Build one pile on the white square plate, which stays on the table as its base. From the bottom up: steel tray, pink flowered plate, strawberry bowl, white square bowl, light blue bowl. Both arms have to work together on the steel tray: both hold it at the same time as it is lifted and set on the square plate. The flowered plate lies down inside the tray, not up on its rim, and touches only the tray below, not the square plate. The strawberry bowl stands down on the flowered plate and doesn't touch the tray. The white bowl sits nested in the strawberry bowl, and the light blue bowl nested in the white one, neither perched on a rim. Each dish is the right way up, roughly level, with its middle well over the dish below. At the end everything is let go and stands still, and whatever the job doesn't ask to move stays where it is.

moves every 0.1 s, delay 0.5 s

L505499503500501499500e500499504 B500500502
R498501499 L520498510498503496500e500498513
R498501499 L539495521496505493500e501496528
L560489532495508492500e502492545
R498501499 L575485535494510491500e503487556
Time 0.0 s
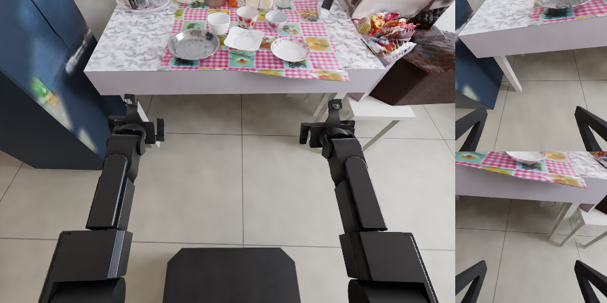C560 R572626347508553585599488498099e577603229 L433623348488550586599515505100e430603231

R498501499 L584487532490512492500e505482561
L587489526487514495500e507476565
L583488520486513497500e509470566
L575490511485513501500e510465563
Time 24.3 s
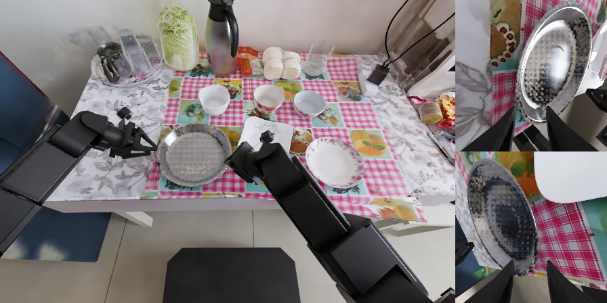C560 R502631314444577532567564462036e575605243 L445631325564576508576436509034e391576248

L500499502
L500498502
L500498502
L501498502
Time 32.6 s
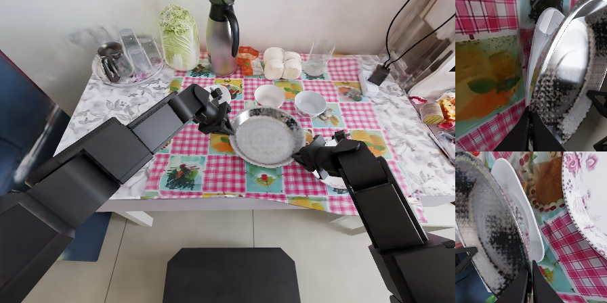C560 R550631321455577546554564445004e595600230 L506631341564576492576436491002e428579284

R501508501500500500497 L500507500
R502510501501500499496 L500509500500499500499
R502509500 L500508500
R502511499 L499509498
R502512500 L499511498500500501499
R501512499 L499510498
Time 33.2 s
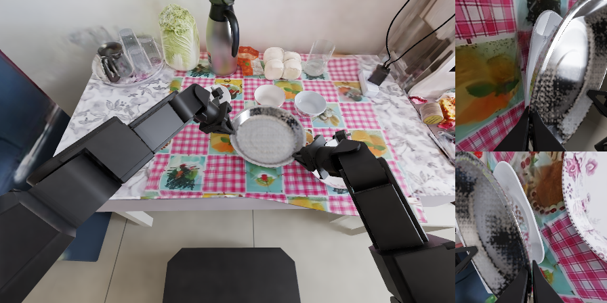C560 R550631322455576547554565447004e595600230 L506631342565576493575435489002e429579285

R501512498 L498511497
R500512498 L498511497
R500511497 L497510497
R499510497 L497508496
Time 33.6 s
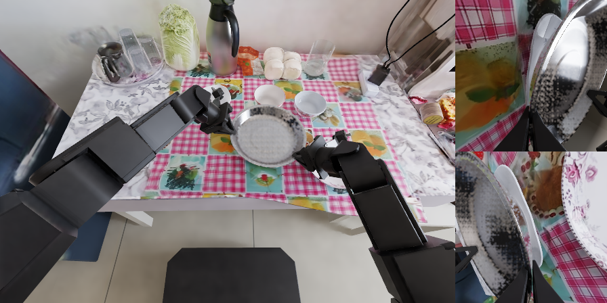C560 R551632323456575549555566449004e595600229 L507633343565576494575435488002e430579285

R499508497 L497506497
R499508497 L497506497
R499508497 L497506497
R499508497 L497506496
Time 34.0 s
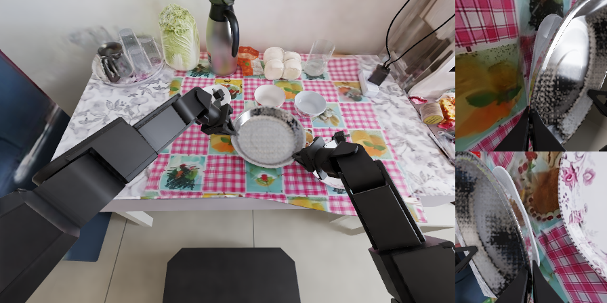C560 R551634323456576549555565448004e595600229 L508634343565576494575435488002e431579285

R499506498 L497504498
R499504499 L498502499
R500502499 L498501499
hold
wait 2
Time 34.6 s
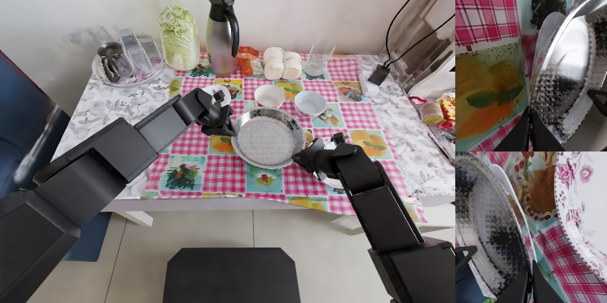C560 R551635322456576548555565448004e595600229 L507635343564576494576436487002e431579285

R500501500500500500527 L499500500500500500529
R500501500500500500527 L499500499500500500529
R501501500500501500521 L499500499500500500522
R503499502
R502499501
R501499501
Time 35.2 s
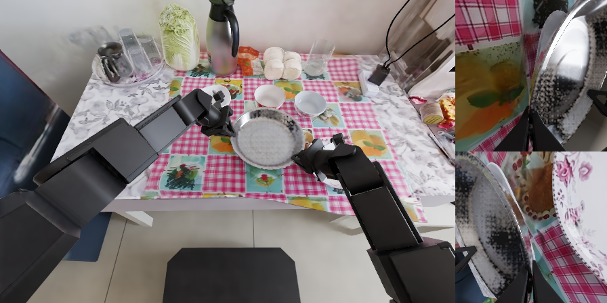C560 R551636322456576548555565448009e595600229 L507636343564577494576436488008e431579285

hold
R504494498 L497495500
R506489495 L493491501
R514479489 L486481502
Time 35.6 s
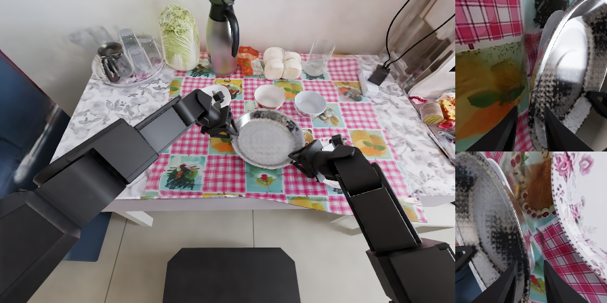C560 R550636322455576548555565447029e594600228 L507636343564577494576436488030e430579285

R522471486503500500500 L478476504502499501500
R535473486505501500500 L476476504505496503500
R538479486505502502500 L481477502508496505500
R537485486504503502500 L486479498508497505500
R539489487505503501500 L487482495508497505500
R540491489505503501500 L485484495509496506500
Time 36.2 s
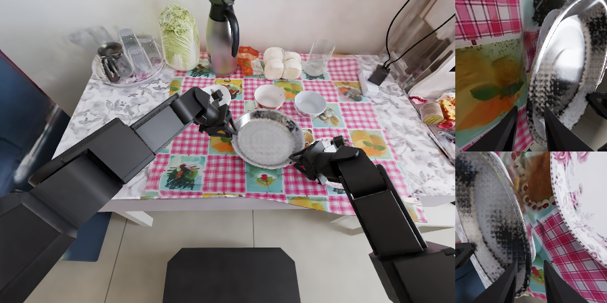C560 R552632318454575547554566447029e597599224 L503632342563577494576436489030e427579284

R543495487504504501500 L484484494509496506500
R530496492502502500500 L491488495506498503500
R531502491501503500500 L491488495505498504500
R535501492503502502500 L487488496507496506500
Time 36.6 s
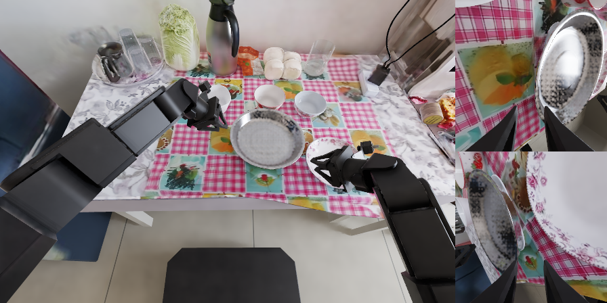C560 R565627312451570552548571449029e602596214 L496625343557582506582443490030e420577281

R546505486502504502500 L484484495509496507500
R535506490500504500500 L490490494505498504500
R532507492501503500500 L493490493505498504500
R530506493504502502500 L489489495506496506500
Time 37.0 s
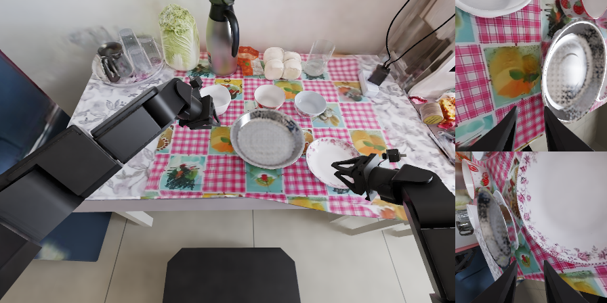C560 R575625309450565557545576452029e605593204 L491621342551585516586450492030e414577278

R538512489501504501500 L487487494507497506500
R531512490499503500500 L490490495506498504500
R523509495500502500500 L490490494505498505505
R518506498501502500500 L488491494505497506505
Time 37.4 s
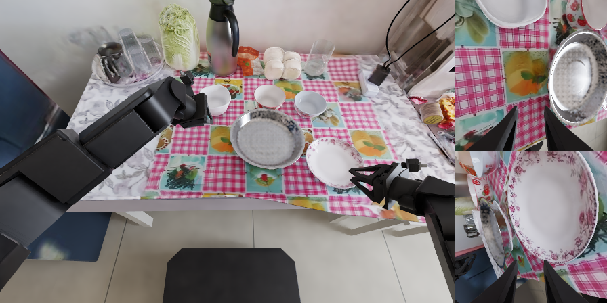C560 R586626305449561561540580454029e606590198 L486617342543586527590457494030e411576276

R516508497501502500500 L489489495506498505500
R513506497 L491490496505498504500
R511506497 L493493496504498503500
R507503498 L497495497503500502500
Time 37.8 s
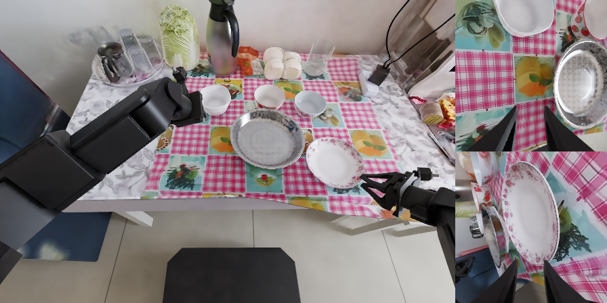C560 R595630302449558564536582455029e606589196 L481613341534587536593464497031e409575275

R505500499 L496496497502500502500
R504498500 L493496497502499503500
R504498500 L491495497503498504500
R504498500 L493494497503499504500
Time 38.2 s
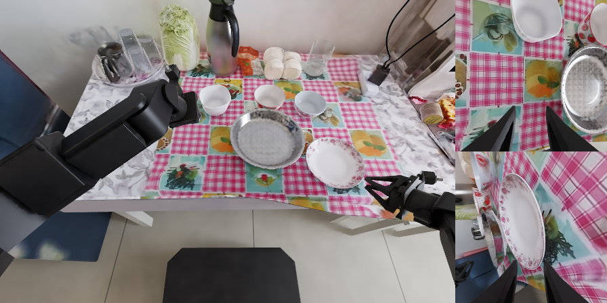C560 R599633301450557565535582455029e606589195 L478610340528586543595469499034e407574274

R503498500 L497495498
R503499500 L498496500
L498497500
L498497500
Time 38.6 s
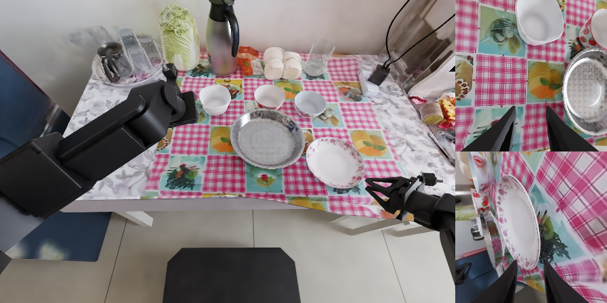C560 R599634301450557565535582455029e607589195 L476609339524585546596472501034e406574274

L498496501
L497496501
L498498500
L499498501
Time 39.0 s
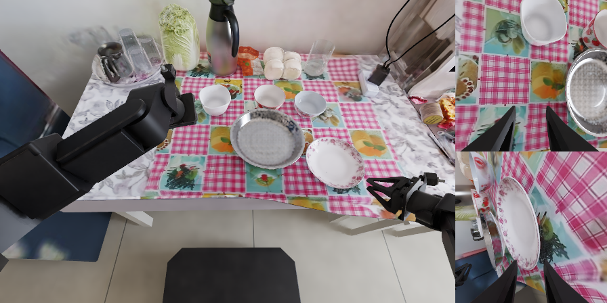C560 R600634301450557565535582455029e607589195 L476609339523585547596473501034e406574274

L500498501
L500498501
L500498501
L500498501
L500498501
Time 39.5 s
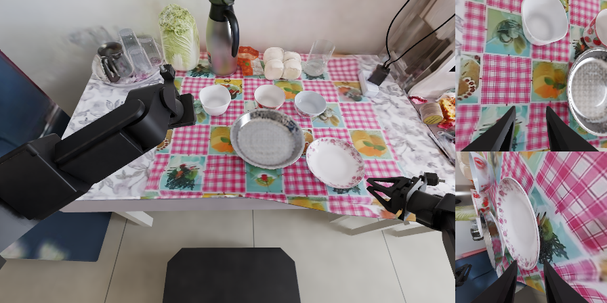C560 R600634301450557565535582455029e607588195 L475609338523585547597474501034e405573274

hold
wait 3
R495505506
R492511510
R490512513
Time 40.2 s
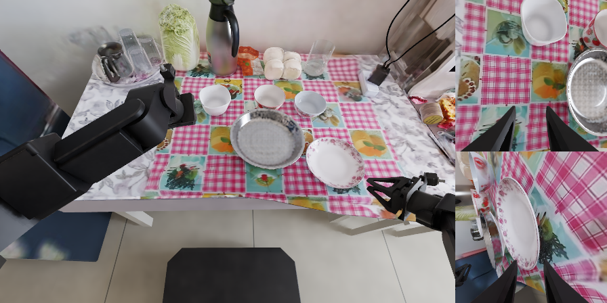C560 R600634301450557565535582455029e607589196 L475608338523585547597474500034e405573274

R490507511
R489507509
R488509508
R487509509
R488507509
R489506508
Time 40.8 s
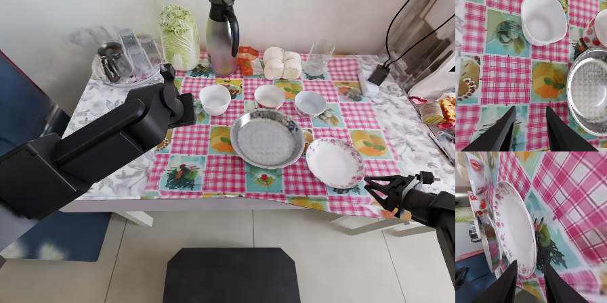C560 R600636303451558565536582455029e607590198 L475608338523585547597474500034e405573274

R488506508
R488506508
R490505506
R491503504
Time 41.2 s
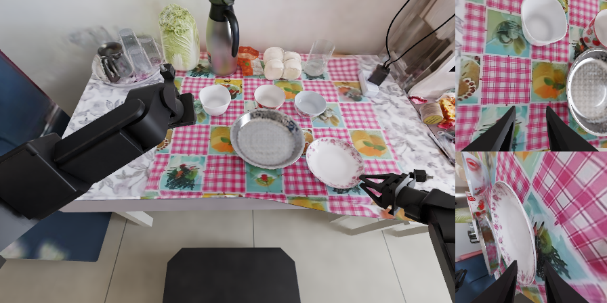C560 R599639305451558565536582455029e606591200 L475608338523585547597474500034e405573274

R492502503
R491501503
R491502503
R491501503
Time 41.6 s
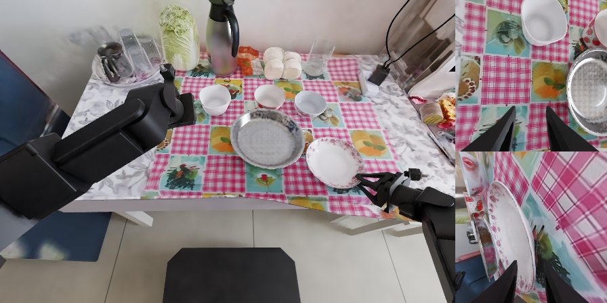C560 R597640307451558565536582455029e606592202 L475608338523585547597474500034e405573274

R493500503
R498499502
R499499502
hold
hold
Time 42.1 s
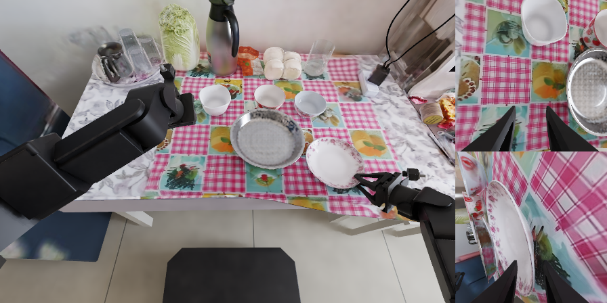C560 R596641307450557565535582455029e605592202 L475608338523585547597474500034e405573274

hold
hold
R500502499500500501487
R502503498500500501488
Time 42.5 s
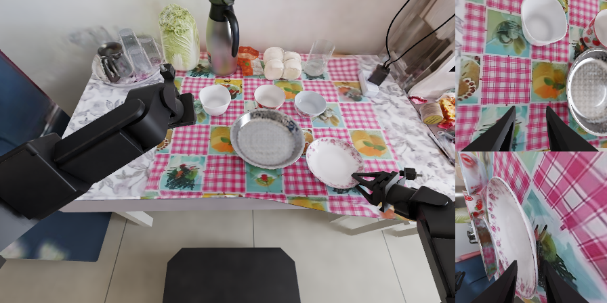C560 R595641308450557565535582455029e604593202 L475608338523585547597474500034e405573274

R502503498500500501476
R502502499500501500484
R501501499500501500495
hold
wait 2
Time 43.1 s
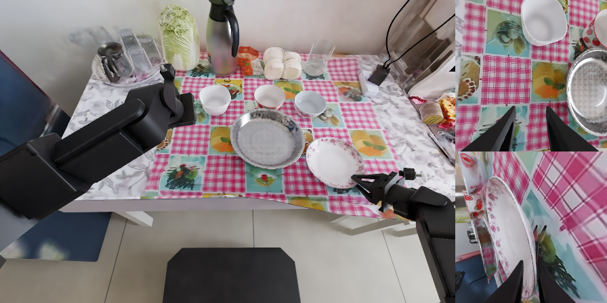C560 R596642307450557565535582455005e604593203 L475608338523585547597474500034e405573274

R501493499
R500487499
R497470501
R495456502
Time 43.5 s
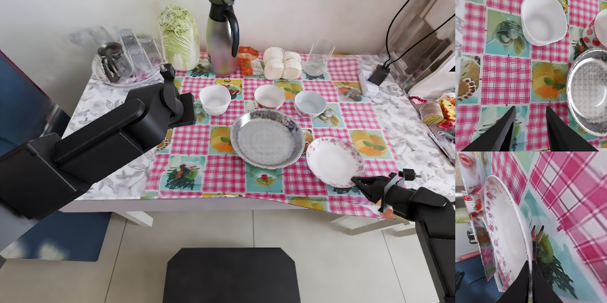C560 R596642307450557566535582455003e604593202 L475608338523585547597474500034e405573274

R485445509503498499498
R477442516503498498498
R470449520504497497498
R467458523505496497498
R467468519504497498498
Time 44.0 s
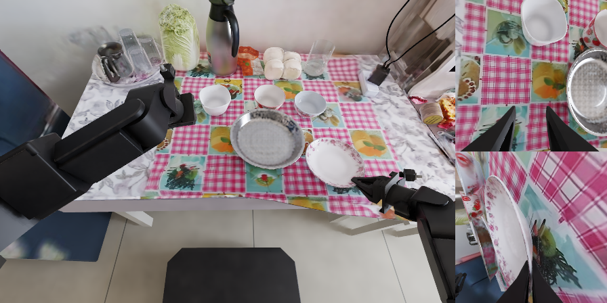C560 R594638306450559563532580450003e604593202 L475608338523585547597474500034e405573274

R467475517503498498498
R463479517503498499498
R460480518503497500498
R461482518503498500498
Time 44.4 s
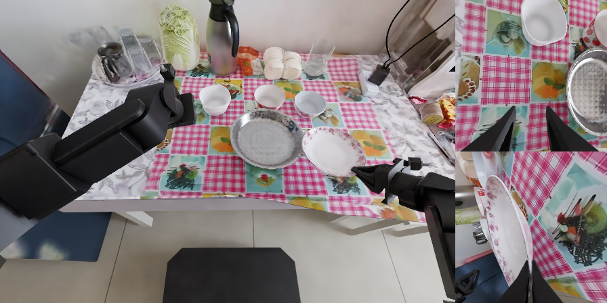C560 R584624310451561562533579448003e604593204 L475608338523585547597474500034e405573274

R462485518503498499498
R462487517502498500498
R461489516502498500498
R463492517503498500498
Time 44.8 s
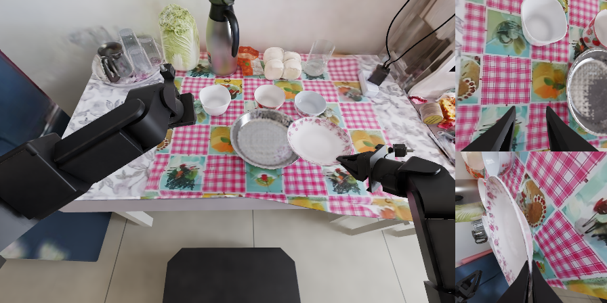C560 R572620315452563561534578447003e601596211 L475608338523585547597474500034e405573274

R464494516502498500498
R471502513
R480507511
R487511508
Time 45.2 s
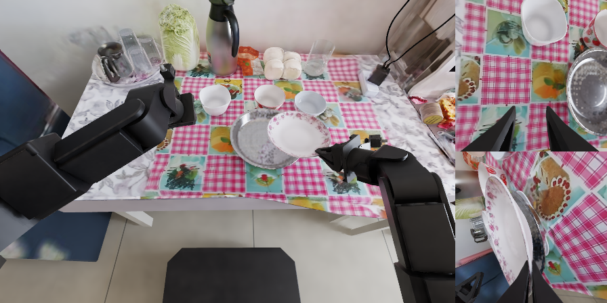C560 R559619320453565560536576446003e595600220 L475608338523585547597474500034e405573274

R489509507500500500498
R491504507
R493499507
R497499506
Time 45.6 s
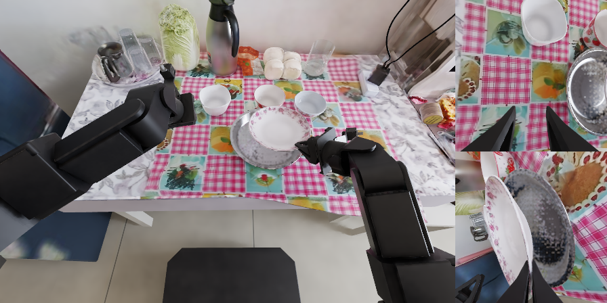C560 R548621325452564560536577447003e589603226 L475608338523585547597474500034e405573274

R499500505
R499502504
R498503503
R498504503
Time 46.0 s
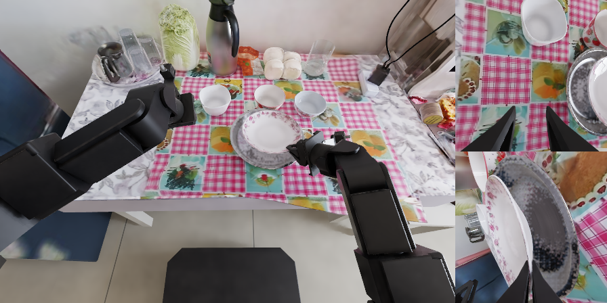C560 R544625326452565559536576446003e586604226 L475608338523585547597474500034e405573274

R499503502
hold
R499498501
R499497500
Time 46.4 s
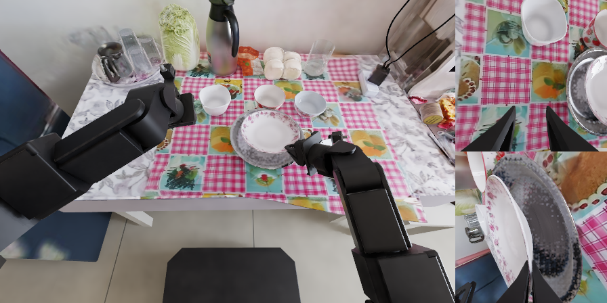C560 R544627327452564560536577447003e585604227 L475608338523585547597474500034e405573274

R499497501
R499497500
R499497500
R499497500
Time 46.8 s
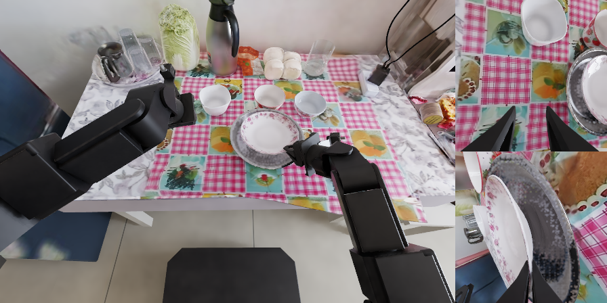C560 R544629327452564560536576446003e585604227 L475608338523585547597474500034e405573274

R499497500
R499497500
hold
hold
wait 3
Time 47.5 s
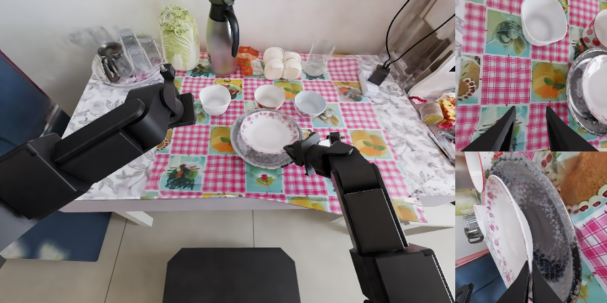C560 R544628327452564560536577447003e584604227 L475608338523585547597474500034e405573274

R499503500499500499498
R498506499
R497505499500499499498
R499508499
R500511499499500498498
R501512498
R500512498
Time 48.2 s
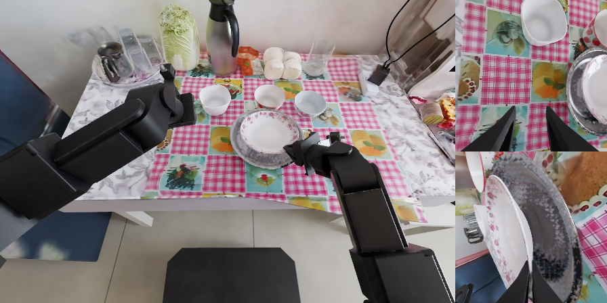C560 R543628327453564560537576447003e584604227 L475608338523585547597474500034e405573274

R500511499
R501510499
R501510499
R501511499
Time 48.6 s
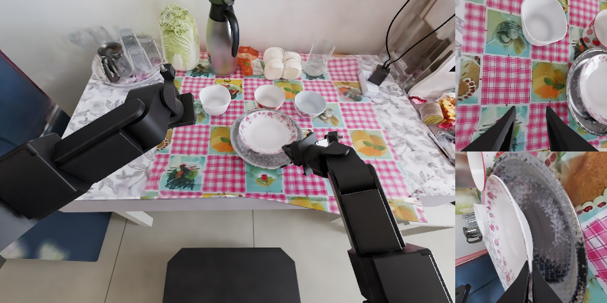C560 R543629327454565561539576448003e584605227 L475608338523585547597474500034e405573274

R501510499
R501508498
R501506499
R501506499
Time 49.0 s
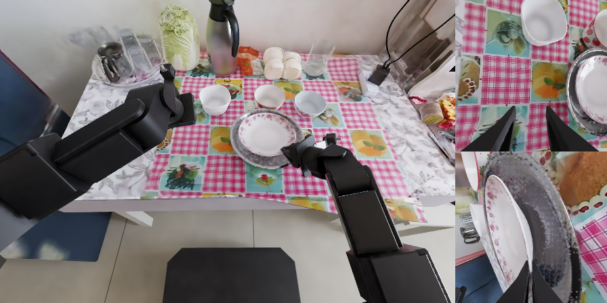C560 R542631327453564561539576449003e584605226 L475608338523585547597474500034e405573274

R501506499
R502506499
R502505499
R502504499
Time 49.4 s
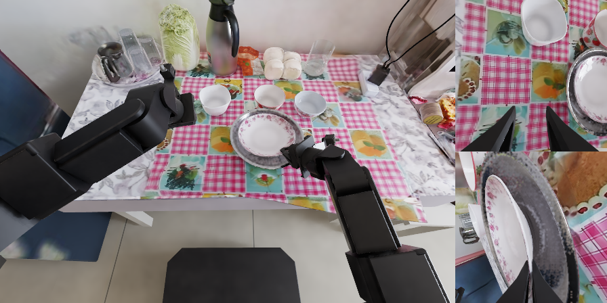C560 R542632327453564561539577449003e584605226 L475608338523585547597474500034e405573274

R501504499
R501503499
hold
hold
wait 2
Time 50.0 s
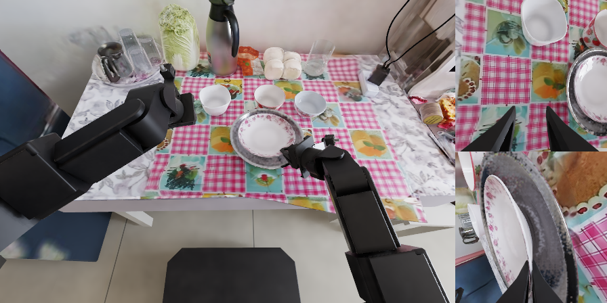C560 R542633327453565560539576449003e583605226 L475608338523585547597474500034e405573274

R500498501500500500514
R499496502500500500511
R501494500500500500509
R503491497
R507486492
R510482488
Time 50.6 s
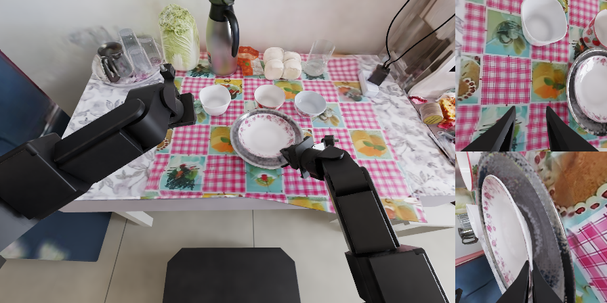C560 R542633327454565560539576448004e583605226 L475608338523585547597474500034e405573274

R513476487502499499507
R517470490502499497507
R515461510502498492518
R511459526500495488515
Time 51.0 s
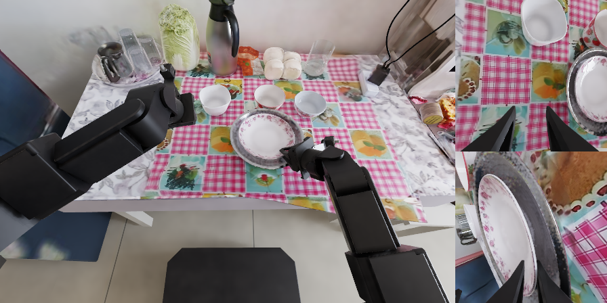C560 R542633326453566559539575447013e584605225 L475608338523585547597474500034e405573274

R506461545502493487509
R505470548503494487500
R506490539498495488500
R507502535495495487500
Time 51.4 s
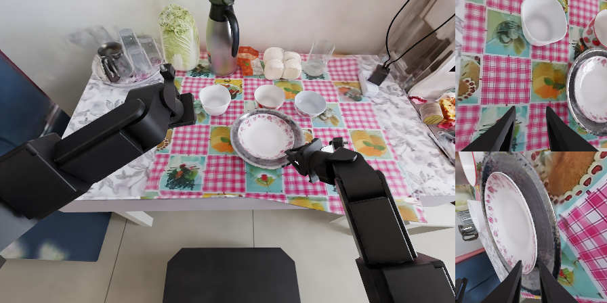C560 R547627320455570556540572443025e588602228 L475608338523585547597474500034e405573274

R511501539496496486500
R511499541497496487500
R510500525498499492500
R512504524498499491500
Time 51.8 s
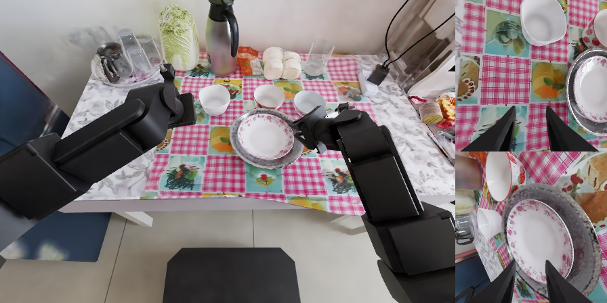C560 R546616337460576552555565448033e594596249 L475608338523585547597474500034e405573274

R511507528497497489500
R510504540496496487500
R509496530499499492500
R508502524498499493500
